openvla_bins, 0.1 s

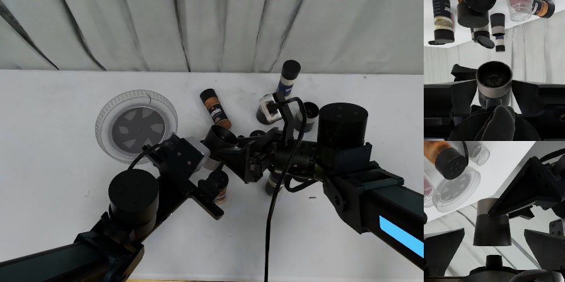R 28 12 553, -90 -14 41, -43 20 -88, 84. L -2 24 567, 63 -54 56, -74 -63 23, 50. Camera 719, -1 -44 -90

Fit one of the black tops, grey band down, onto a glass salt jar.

126 127 129 128 128 128 255 128 128 128 128 128 128 96
